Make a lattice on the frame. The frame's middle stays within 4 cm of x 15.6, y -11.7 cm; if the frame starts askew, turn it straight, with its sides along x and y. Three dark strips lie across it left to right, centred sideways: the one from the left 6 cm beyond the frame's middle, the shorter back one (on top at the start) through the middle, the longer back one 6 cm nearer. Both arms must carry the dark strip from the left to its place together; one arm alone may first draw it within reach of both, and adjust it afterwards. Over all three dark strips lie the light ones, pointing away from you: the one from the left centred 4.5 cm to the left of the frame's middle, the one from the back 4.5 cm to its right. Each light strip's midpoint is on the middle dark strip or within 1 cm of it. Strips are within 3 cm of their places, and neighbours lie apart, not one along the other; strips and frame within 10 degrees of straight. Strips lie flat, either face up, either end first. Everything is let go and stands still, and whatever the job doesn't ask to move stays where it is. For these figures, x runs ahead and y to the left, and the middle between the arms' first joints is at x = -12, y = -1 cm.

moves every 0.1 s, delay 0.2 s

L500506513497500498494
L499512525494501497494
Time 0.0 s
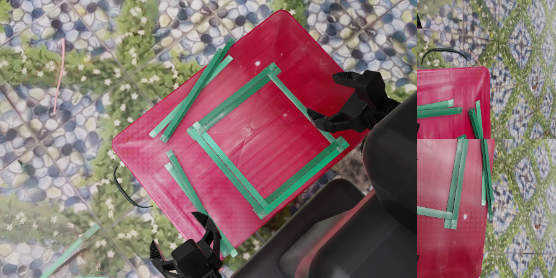C577 R561779344435559549562503578094e655694269 L481778272454557568582498558095e548696172

L497510535491502494494e471523517
L497511535487502492488e463525522
L496506536486504492488
L497505534486503491488
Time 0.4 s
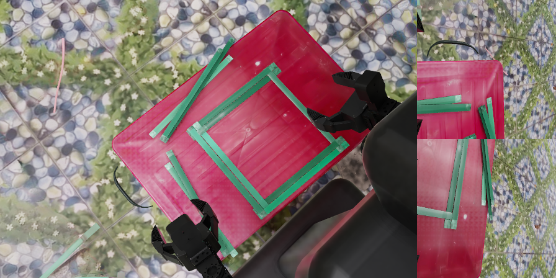C577 R561779344435559549562503578094e655694269 L481786281461571558582499557087e541703180

L495504531485502491488
L496505531485502491488e465522556
L495506530485503491488e462517560
L494507528484503492488
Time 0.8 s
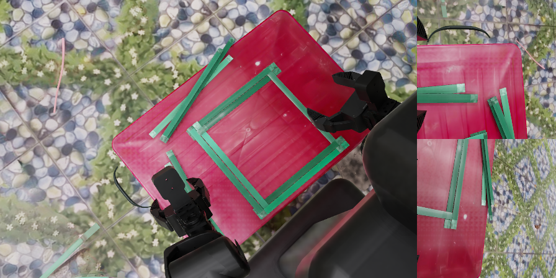C577 R561779344435559549562503578094e655694269 L482790292475588540584499554072e530713199

L496507529485502491488
L498508529485502490488e467496570
L496509526486502491488e460488561
L494508522488502493488
